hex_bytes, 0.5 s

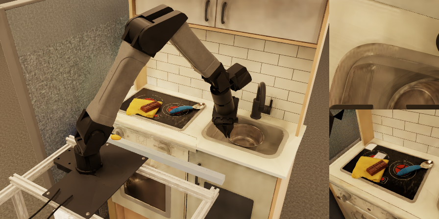R 203 623 879, 29 88 37, 93 -17 -32, 5. Camera 668, 0 51 86, 100 0 0

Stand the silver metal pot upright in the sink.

8078037FF8067F9803FFF
